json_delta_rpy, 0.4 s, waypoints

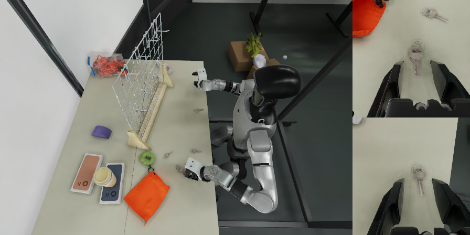R 224 -365 43, 29 -71 -64, -93 -37 -2, 36. L 254 192 41, 67 -22 -71, -32 -95 -1, 37. Camera 276 420 885, 6 -52 -85, -99 -11 0

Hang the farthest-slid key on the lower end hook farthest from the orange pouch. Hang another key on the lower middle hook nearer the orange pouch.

{"right": {"position": {"x": 2.4, "y": -21.0, "z": -34.1}, "rotation": {"roll": -0.3, "pitch": 2.1, "yaw": 6.1}, "grip": 0.46}, "left": {"position": {"x": 16.8, "y": -6.2, "z": -32.0}, "rotation": {"roll": 1.1, "pitch": -0.1, "yaw": 3.1}, "grip": 0.46}}
